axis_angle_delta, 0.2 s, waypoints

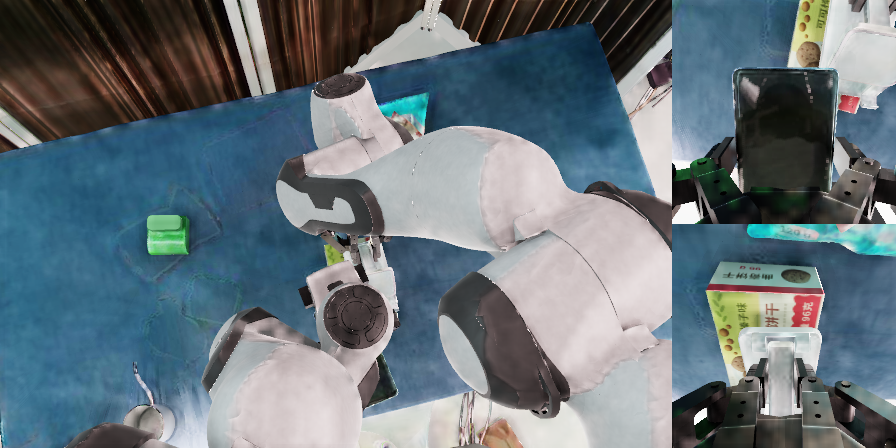R 467 -77 111, -51 -3 -86, 4 -100 1, 19. L 331 -22 159, 0 0 -100, 18 -98 0, 73. Camera 252 17 1245, 23 -5 -97, -21 -98 0

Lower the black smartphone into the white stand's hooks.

right position: 0.2 1.2 -1.2; rotation: 0.72 -0.08 -0.69 1.3; gripper: 0.0
left position: -0.1 0.0 -0.3; rotation: 0.64 0.56 0.53 0.4; gripper: 3.3
